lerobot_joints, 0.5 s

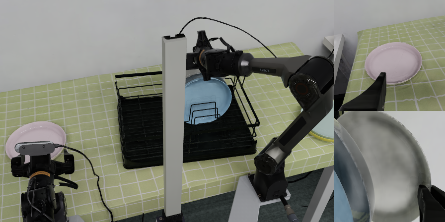R joints 34 74 -47 -75 37 -1, 359 -207 240, 88 -13 -45, 45 1 89, 4. L joints 0 -1 2 -5 24 13, 171 286 127, 93 -4 -36, -9 -99 -13, 100. Camera -600 168 957, 70 -20 -68, -27 -96 0
{"right_j1.pos": 34.5, "right_j2.pos": 73.5, "right_j3.pos": -46.9, "right_j4.pos": -75.4, "right_j5.pos": 37.3, "right_j6.pos": -1.1, "right_grip.pos": 4, "left_j1.pos": -0.1, "left_j2.pos": -1.1, "left_j3.pos": 1.9, "left_j4.pos": -5.1, "left_j5.pos": 24.0, "left_j6.pos": 12.7, "left_grip.pos": 100}

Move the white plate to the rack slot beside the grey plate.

{"right_j1.pos": 34.6, "right_j2.pos": 74.4, "right_j3.pos": -45.0, "right_j4.pos": -78.2, "right_j5.pos": 36.6, "right_j6.pos": 3.6, "right_grip.pos": 1, "left_j1.pos": -0.1, "left_j2.pos": -1.1, "left_j3.pos": 1.9, "left_j4.pos": -5.1, "left_j5.pos": 24.0, "left_j6.pos": 12.7, "left_grip.pos": 100}
